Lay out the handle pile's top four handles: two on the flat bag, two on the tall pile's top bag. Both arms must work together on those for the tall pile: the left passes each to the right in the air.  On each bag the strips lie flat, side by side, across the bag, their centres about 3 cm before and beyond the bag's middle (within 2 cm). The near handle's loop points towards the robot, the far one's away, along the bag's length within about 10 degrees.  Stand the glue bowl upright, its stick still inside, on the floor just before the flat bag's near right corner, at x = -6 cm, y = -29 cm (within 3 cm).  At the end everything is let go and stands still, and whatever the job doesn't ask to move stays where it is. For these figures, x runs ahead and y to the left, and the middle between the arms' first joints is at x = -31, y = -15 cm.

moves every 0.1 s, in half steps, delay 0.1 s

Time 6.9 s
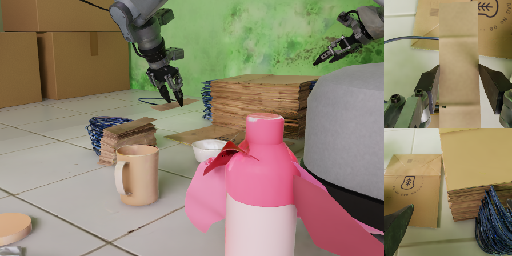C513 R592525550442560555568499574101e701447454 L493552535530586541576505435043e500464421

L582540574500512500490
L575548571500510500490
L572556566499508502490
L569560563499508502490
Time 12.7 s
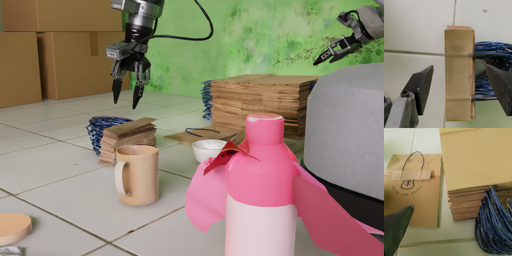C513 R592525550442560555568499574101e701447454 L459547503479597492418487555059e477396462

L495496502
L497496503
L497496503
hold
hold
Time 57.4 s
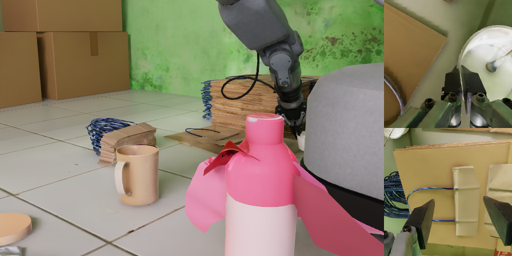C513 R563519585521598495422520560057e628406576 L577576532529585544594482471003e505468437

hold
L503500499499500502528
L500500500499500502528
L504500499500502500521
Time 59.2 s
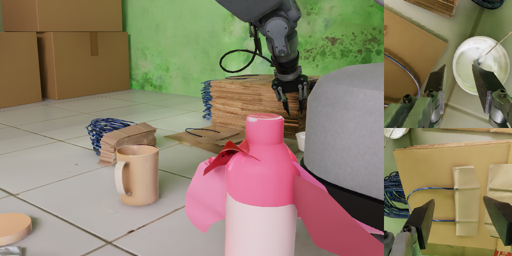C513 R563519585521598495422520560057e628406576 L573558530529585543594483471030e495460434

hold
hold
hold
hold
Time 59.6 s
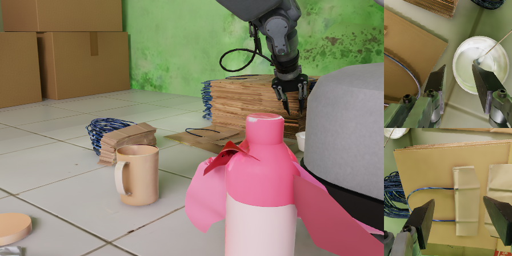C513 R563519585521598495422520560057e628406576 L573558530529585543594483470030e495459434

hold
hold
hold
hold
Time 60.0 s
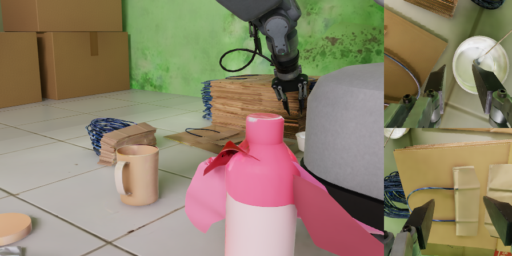C513 R563519585521598495422520560057e628406576 L573558530529585543594483471030e495459434

hold
hold
hold
hold
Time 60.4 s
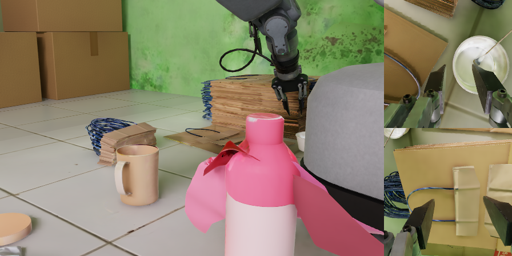C513 R563519585521598495422520560057e628406576 L573558529529585543594483471030e495459434

done
